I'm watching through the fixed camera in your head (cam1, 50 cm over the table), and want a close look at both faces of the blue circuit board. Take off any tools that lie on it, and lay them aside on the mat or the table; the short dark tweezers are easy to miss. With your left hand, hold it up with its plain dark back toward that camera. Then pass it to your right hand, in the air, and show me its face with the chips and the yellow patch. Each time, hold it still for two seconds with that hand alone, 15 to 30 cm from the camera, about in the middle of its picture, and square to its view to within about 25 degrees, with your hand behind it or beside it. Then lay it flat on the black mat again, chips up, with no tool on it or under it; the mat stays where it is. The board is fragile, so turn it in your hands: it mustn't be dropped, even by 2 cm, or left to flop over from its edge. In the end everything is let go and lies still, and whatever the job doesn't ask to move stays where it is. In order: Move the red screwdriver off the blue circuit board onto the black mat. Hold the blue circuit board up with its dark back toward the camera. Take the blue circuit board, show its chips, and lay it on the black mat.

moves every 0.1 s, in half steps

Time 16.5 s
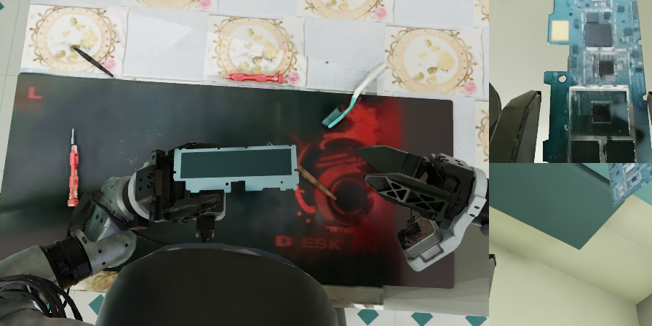C580 R529624273404494528491414450073e575620216 L497618268572430506501509600045e433635238

R487476485509470487500 L512492503555520515500e513484563
R489482489507476490500 L508496506543516514500
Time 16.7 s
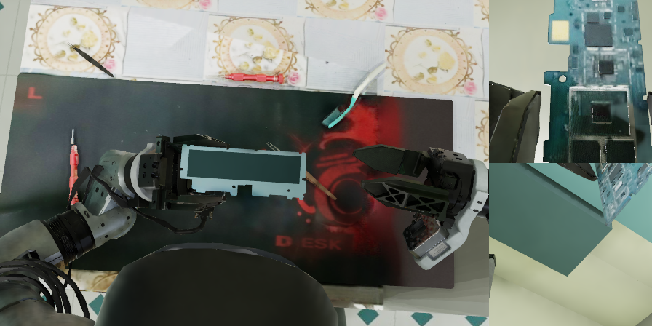C580 R528622272402497519492416447073e576617219 L499618268575434489508492599045e435634243

R496488494504488494500 L500498508522508507500
R500494500 L498498506510502501500
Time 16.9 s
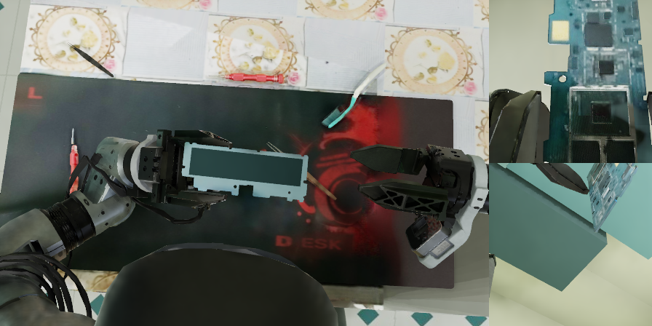C580 R527622271401499515493416446073e577616221 L499619268576437483510487599045e435633245

R502494502 L498496506
R502494502 L498492506
